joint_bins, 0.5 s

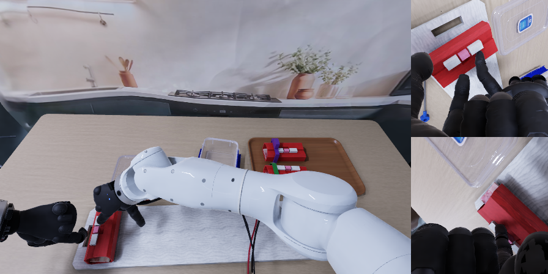R joints -31 -92 3 -65 -85 -37 3, 387 229 85, 8 -13 -99, -7 -99 12, 92, tips -44 -95 208, -35 -213 200, -10 -146 111, 0 -145 100, 18 -139 91. L joints 28 6 5 -109 97 -24 41, 301 336 128, -6 5 -100, 39 -92 -7, 43, tips 10 122 206, 12 172 198, -2 137 116, 12 137 103, 26 136 94. Camera 84 -9 698, 69 0 -72, -1 -100 0

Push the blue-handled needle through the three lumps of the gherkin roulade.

128 128 128 128 128 128 128 255 128 128 128 128 128 128 128 128 128 128 128 128 128 128 128 138 150 147 76 91 148 75 110 128 128 128 128 128 128 128 128 128 128 128 128 128 128 128
